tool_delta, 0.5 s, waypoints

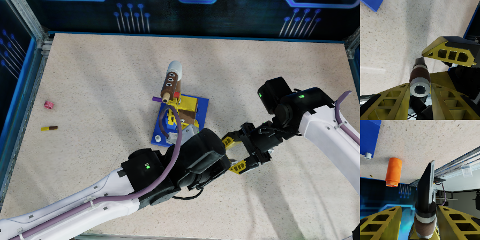R 122 655 204, -71 66 -27, 41 7 -91, 41. L 91 628 180, 57 76 30, 68 -64 36, 23. Camera 826, 1 90 43, 100 -1 0

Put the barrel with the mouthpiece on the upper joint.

R483508503489499502501 L500501500500499500477
